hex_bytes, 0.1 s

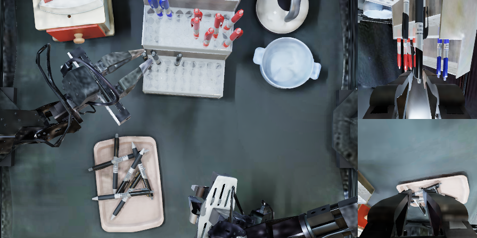R 39 740 -140, -33 92 22, -26 14 -95, 16. L -60 638 125, 81 13 58, -58 1 81, 13. Camera 852, 1 100 2, 100 -1 0

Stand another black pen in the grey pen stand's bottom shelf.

80882B80A7CE80D76EC07800800800800800800FFF
